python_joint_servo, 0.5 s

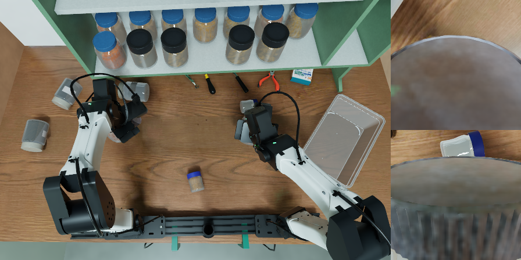R joints 25 80 45 -22 15 27, 325 -154 122, 59 -3 -81, -12 -99 -6, 86. L joints 6 94 67 -48 1 60, 342 291 128, 26 2 -96, -77 -60 -22, 88. Camera 22 34 916, 35 1 -94, -1 -100 -2
right.servo_j([0.431, 1.397, 0.777, -0.382, 0.266, 0.480])
right.gripper.move(0.086)
left.servo_j([0.109, 1.644, 1.171, -0.846, 0.011, 1.049])
left.gripper.move(0.088)

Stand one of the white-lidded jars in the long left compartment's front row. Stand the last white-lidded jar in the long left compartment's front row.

right.servo_j([0.228, 1.306, 0.665, -0.056, 0.237, 0.218])
right.gripper.move(0.069)
left.servo_j([-0.144, 1.514, 1.083, -0.622, 0.010, 0.548])
left.gripper.move(0.069)
